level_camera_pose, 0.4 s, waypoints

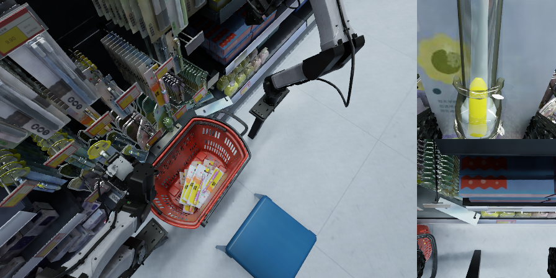R 165 510 659, -37 88 32, 66 0 76, 94. L -316 698 184, -71 30 64, 67 -1 74, 57. Camera 1239, 0 93 36, 100 0 0
R541627415463588532566500576094 L421675296429530564567499574057

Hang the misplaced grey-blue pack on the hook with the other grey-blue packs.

L410679278435541564571504570016
